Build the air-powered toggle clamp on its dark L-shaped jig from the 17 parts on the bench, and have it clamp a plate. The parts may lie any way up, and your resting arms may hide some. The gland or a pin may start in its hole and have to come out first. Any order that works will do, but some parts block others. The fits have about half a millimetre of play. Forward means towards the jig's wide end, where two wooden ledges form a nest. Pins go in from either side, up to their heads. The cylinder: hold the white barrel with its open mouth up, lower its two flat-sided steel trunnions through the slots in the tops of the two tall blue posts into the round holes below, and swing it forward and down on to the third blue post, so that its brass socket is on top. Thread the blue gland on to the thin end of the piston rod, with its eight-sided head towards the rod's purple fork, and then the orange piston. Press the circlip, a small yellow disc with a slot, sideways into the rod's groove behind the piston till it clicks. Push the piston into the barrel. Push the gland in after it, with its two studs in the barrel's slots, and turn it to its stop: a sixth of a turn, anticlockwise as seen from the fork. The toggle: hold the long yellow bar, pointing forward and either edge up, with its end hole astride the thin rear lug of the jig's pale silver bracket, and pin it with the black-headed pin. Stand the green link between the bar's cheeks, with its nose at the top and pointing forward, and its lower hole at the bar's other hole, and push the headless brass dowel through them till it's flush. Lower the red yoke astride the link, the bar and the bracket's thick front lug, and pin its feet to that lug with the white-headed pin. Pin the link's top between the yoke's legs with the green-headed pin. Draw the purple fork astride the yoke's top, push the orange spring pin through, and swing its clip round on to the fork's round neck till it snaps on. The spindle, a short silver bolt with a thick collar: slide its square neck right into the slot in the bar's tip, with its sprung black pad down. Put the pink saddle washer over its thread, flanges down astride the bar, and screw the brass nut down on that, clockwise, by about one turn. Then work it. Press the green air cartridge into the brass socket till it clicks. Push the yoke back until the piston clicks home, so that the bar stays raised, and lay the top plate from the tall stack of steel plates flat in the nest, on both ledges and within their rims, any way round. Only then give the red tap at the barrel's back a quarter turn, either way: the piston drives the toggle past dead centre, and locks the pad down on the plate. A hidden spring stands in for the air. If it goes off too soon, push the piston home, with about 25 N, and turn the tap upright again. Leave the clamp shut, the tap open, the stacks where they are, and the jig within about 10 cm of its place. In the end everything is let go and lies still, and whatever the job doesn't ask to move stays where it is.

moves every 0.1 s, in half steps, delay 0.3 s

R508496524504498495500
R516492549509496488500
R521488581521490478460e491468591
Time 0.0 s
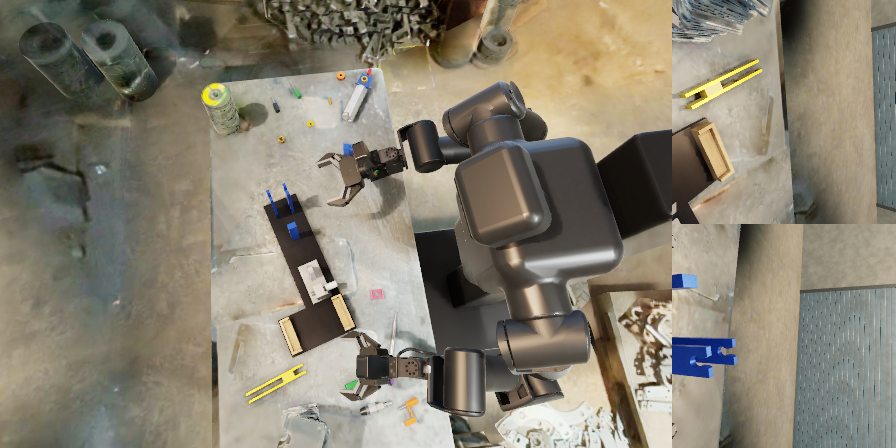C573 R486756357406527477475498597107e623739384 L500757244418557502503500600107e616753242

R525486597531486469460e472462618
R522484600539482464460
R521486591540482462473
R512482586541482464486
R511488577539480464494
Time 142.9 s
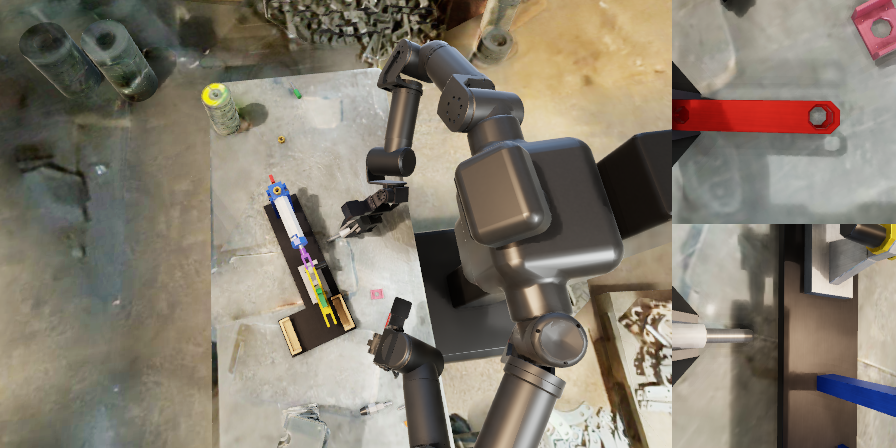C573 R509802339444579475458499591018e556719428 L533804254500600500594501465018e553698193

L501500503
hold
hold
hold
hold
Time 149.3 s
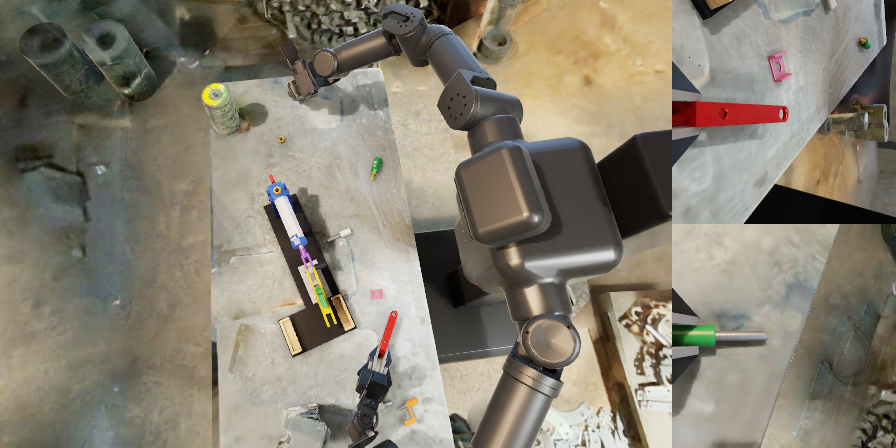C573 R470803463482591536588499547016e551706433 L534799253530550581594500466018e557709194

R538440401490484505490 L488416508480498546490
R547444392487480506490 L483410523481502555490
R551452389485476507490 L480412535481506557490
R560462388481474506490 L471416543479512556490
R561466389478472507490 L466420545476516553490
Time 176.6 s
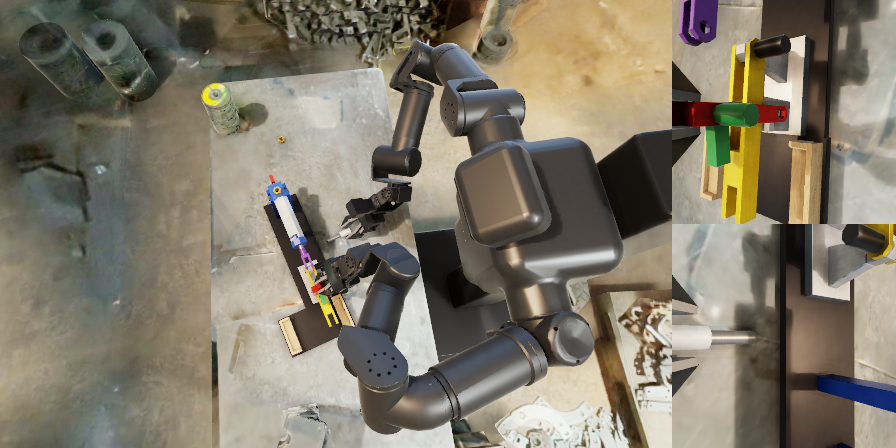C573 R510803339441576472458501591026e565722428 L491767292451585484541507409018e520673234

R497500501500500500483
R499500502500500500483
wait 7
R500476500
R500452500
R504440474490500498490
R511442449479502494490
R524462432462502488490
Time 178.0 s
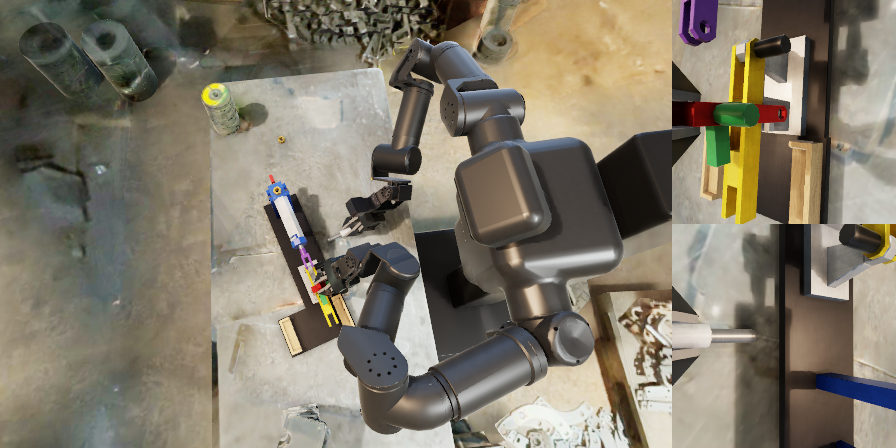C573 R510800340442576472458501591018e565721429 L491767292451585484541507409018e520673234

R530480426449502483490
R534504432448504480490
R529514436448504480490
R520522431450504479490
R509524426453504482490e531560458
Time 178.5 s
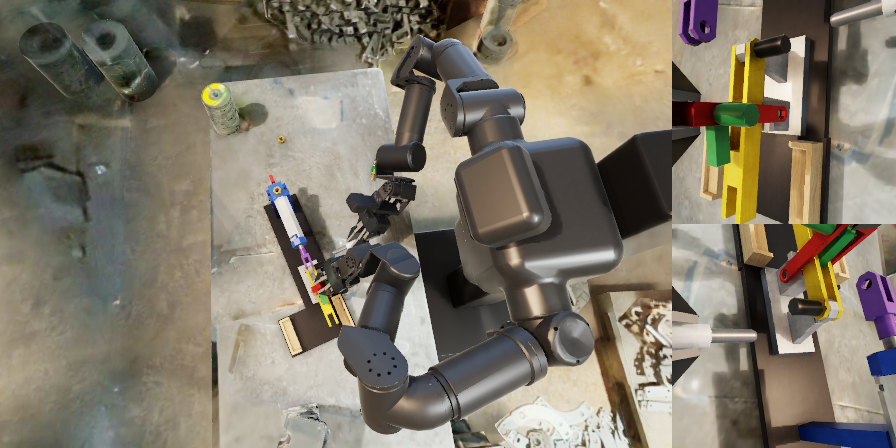C573 R514790325448569450461533586018e566721429 L491767292451585484541507409018e520673234

R491516428466502487490e520560452
R477512438480504490490
R465500457490502498490
R467498475
R478498491
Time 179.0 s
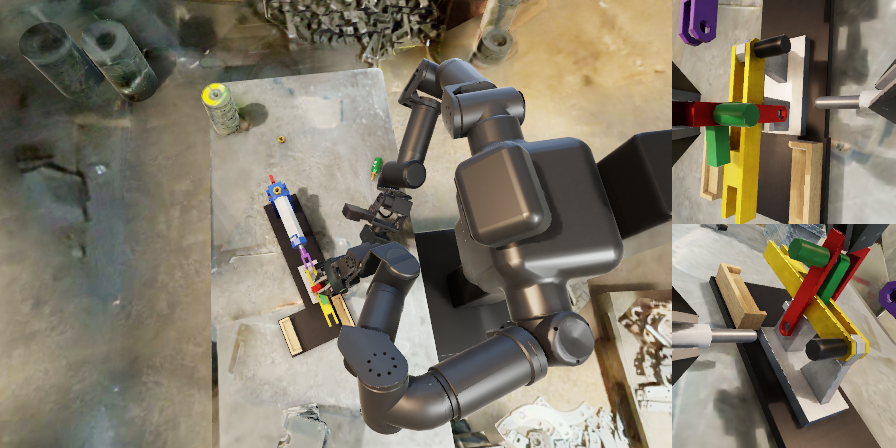C573 R517794308456553427470568567018e571731422 L491767292451585484541507409018e520673234

R491498495
hold
hold
hold
hold
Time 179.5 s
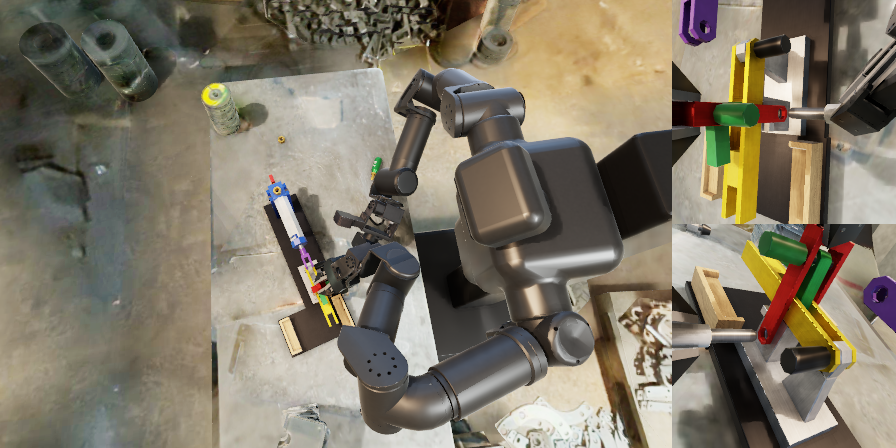C573 R511794302456550425471571564018e569736417 L491767292451585484541507409018e520673234

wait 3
R494498498501500496490
R490498498
R481494493
R480498490
R478498491 Le502516490
R478500491 Le502518488
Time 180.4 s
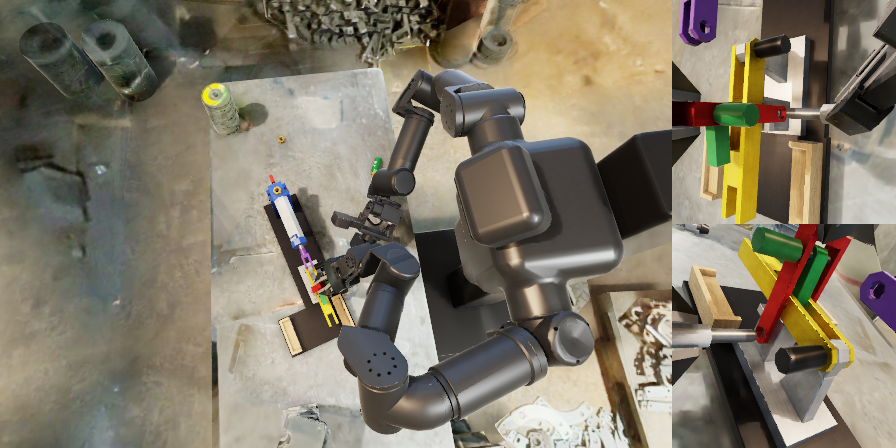C573 R510794302457551426473571565018e568736417 L491767292451585484541507409018e521673234

R487502495
R496500499
hold
hold
R494500498501500498490 L498500499500500500508
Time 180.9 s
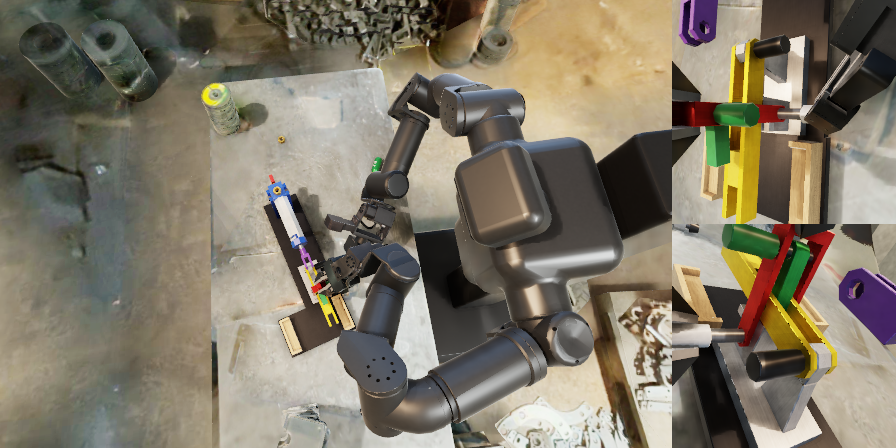C573 R506793300457551426472571565018e566738414 L491767292451585484541506409018e521675232

R489500496501498496490
R481500493
R479500492
R478500491
R478500491 Le502516490
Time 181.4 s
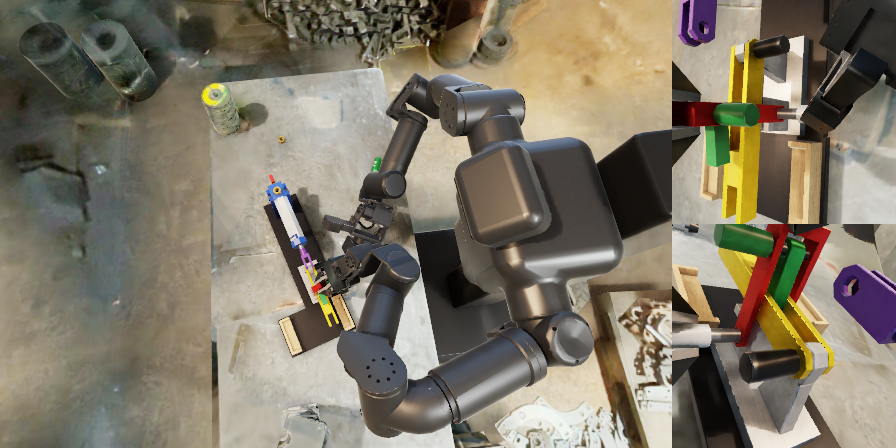C573 R504793299458552425473571565018e564738414 L491767292451586484541506409018e521675232

R478498491 Le502518488
R472498489
R475496493
R500500500500500500490 L500500500
R500500500
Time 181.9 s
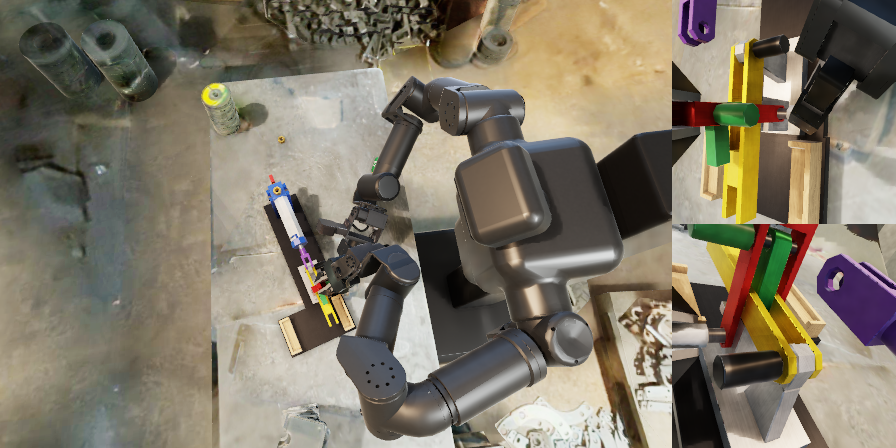C573 R502794297460553425473571565018e562739412 L491767292451586484540506409018e521677231

R504502500
R506502502
R506500502
R504500501
R504502501
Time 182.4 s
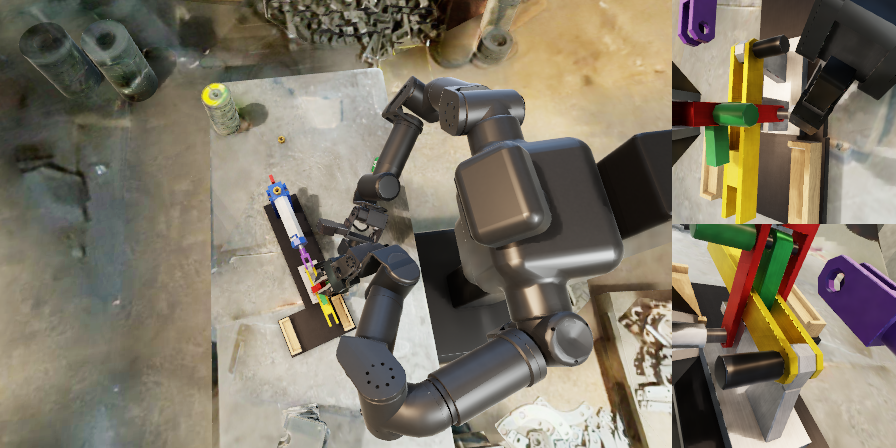C573 R502794297459553425473571565018e562739412 L491767292451586484541506409018e521677231

R504500501501498498490
R504500501
R504500501501496496490
R504500501
R503500503503496497490
R504500501
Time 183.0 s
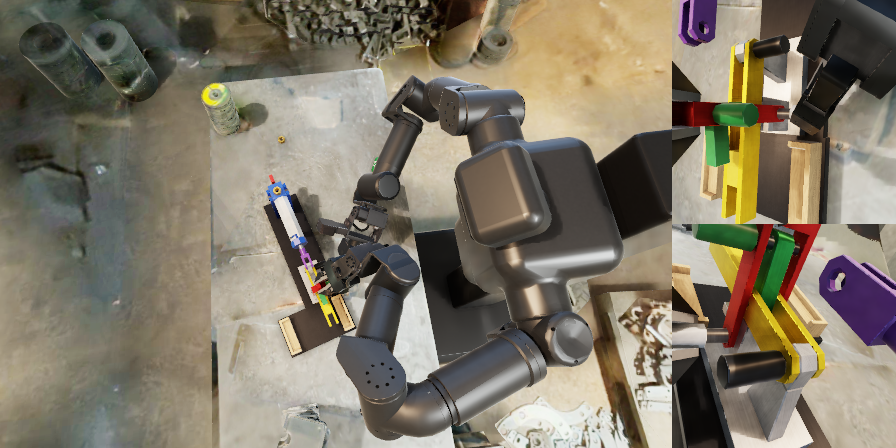C573 R502794298461553425473571565018e562739412 L491767292451586484541507409018e521677231

R504502501501496496490
R504502501
R501500503501496496490
hold
R497500501
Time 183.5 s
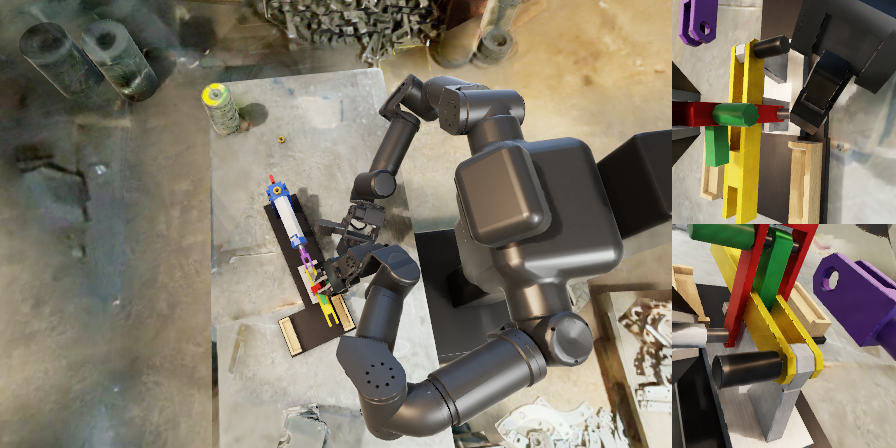C573 R502794298464555425474571565018e560738413 L491767292451585484541507409018e521677231

R496500499501498498490
R493502497
R489500496
R492500499
R494500500
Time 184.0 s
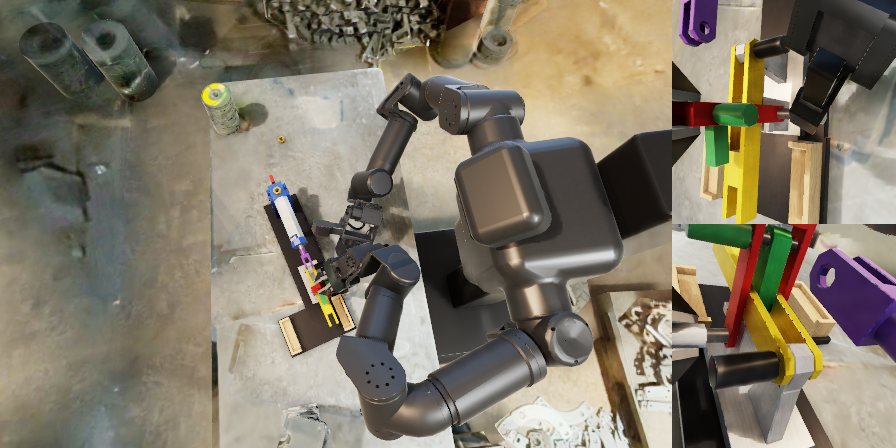C573 R502794298467557425474571565018e559737413 L491767292451585484541507409018e521677231

R496500500
R496500500
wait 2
R499500502500500500507
R502502501501498498500
R498502499
R494502498
R491502496
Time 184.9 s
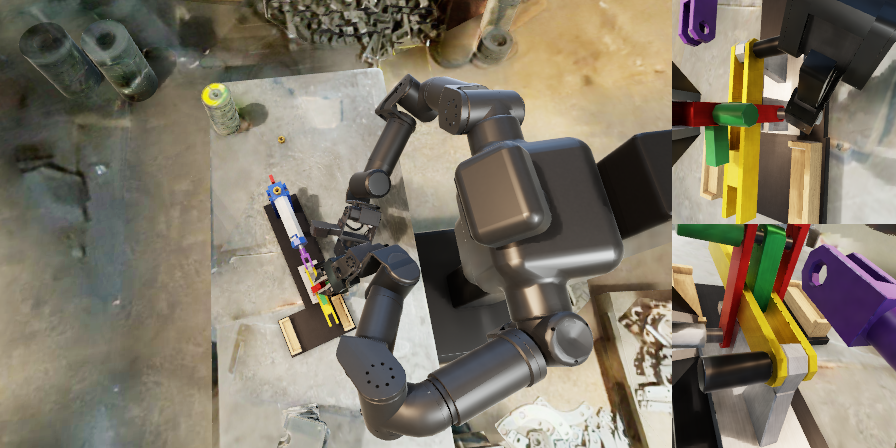C573 R501794297467557424474572565018e558738412 L491767292451586484541506409018e521677231

R491500496
R491500496
R489500496
R493500497
R496500500
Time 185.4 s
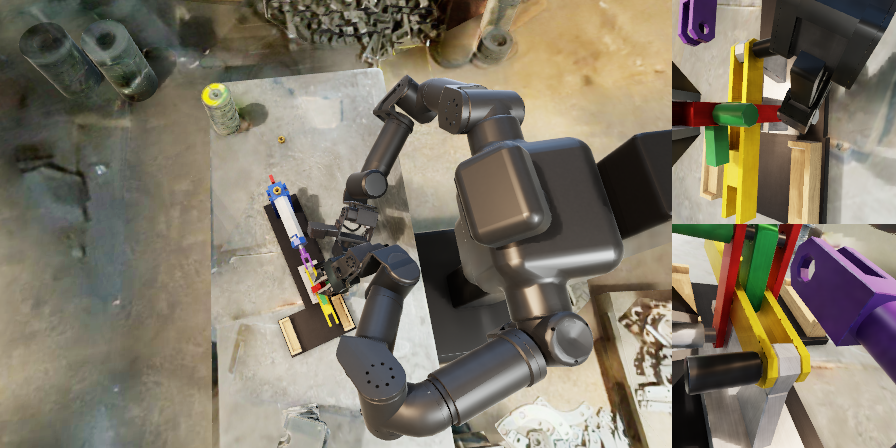C573 R500794296468557424474572565018e556738411 L491767292451586484541506409018e521677231

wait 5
R501500503
R504500501
R504500501500500500514
R504500501500500500509
R506502500500498500505
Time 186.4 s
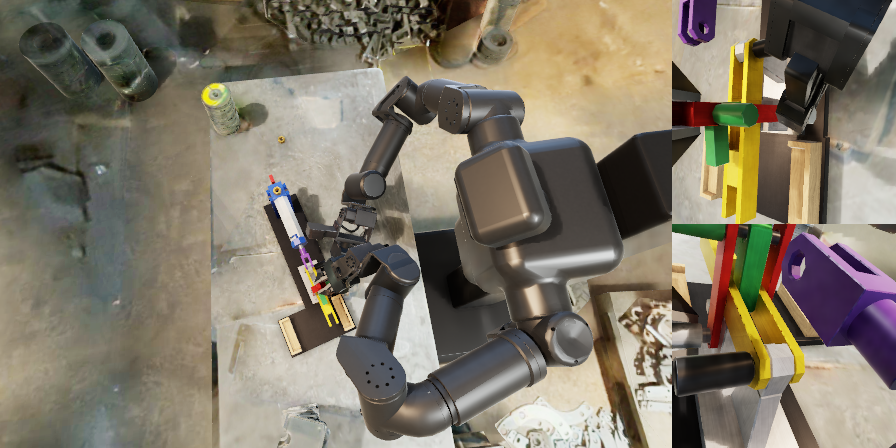C573 R499794296468557424474572565018e556738410 L491767292451586484541506409018e521677231

R508502501
R508502501
R508502501
R511502500499500502500 L500500500500500500514
R510502502499502504500 L500500500500500500509
